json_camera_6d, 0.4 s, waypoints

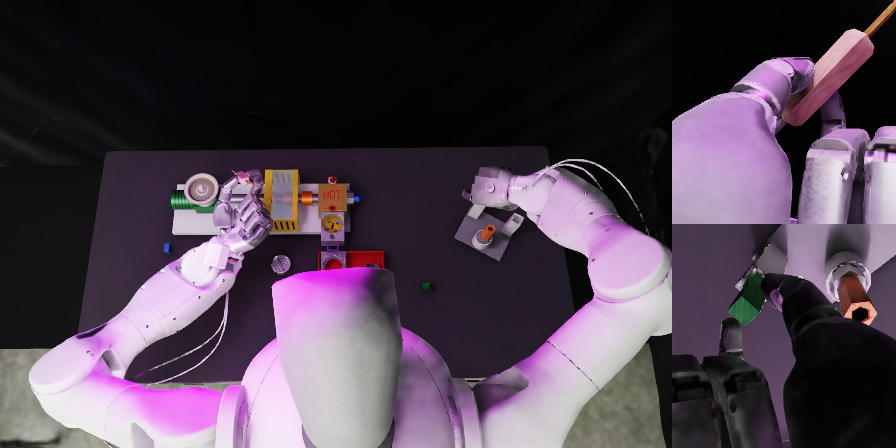R 351 -65 1242, 21 -3 98, 87 47 -17, 30, tips -49 -74 200, -47 -112 199, -28 -77 98, -6 -78 91, 12 -85 82. L -182 -92 1019, 4 -70 -71, 92 -25 29, 13, tips -43 86 192, -44 107 193, -26 79 99, -6 81 93, 13 87 83. Camera 1262, 0 -35 -94
{"right": {"position": [0.351, -0.065, 1.242], "rotation": [0.452, -0.884, -0.123, 0.868, 0.467, -0.169], "gripper": 0.030, "thumb": [-0.049, -0.074, 0.200], "index": [-0.047, -0.112, 0.199], "middle": [-0.028, -0.077, 0.098], "ring": [-0.006, -0.078, 0.091], "little": [0.012, -0.085, 0.082]}, "left": {"position": [-0.182, -0.092, 1.019], "rotation": [0.380, 0.672, -0.636, 0.924, -0.246, 0.293], "gripper": 0.013, "thumb": [-0.043, 0.086, 0.192], "index": [-0.044, 0.107, 0.193], "middle": [-0.026, 0.079, 0.099], "ring": [-0.006, 0.081, 0.093], "little": [0.013, 0.087, 0.083]}}

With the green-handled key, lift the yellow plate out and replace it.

{"right": {"position": [0.352, -0.065, 1.251], "rotation": [0.461, -0.880, -0.118, 0.862, 0.475, -0.175], "gripper": 0.028, "thumb": [-0.049, -0.075, 0.200], "index": [-0.046, -0.110, 0.199], "middle": [-0.028, -0.077, 0.098], "ring": [-0.006, -0.078, 0.091], "little": [0.012, -0.085, 0.082]}, "left": {"position": [-0.182, -0.092, 1.019], "rotation": [0.380, 0.680, -0.627, 0.924, -0.242, 0.297], "gripper": 0.000, "thumb": [-0.043, 0.086, 0.193], "index": [-0.044, 0.107, 0.193], "middle": [-0.026, 0.079, 0.099], "ring": [-0.006, 0.081, 0.093], "little": [0.013, 0.087, 0.083]}}
